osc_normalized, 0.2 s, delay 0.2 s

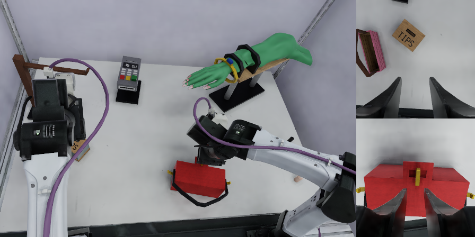R 236 -63 132, 48 -8 -87, -17 -99 0, 25. L 271 332 253, 70 5 -71, 8 -100 1, 40. Camera -118 200 859, 56 -21 -80, -11 -98 18

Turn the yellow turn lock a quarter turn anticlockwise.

[0.013, -0.004, -0.022, 0.002, 0.009, -0.023, 0.43, 0.000, 0.000, 0.000, 0.000, 0.000, 0.000, 0.08]
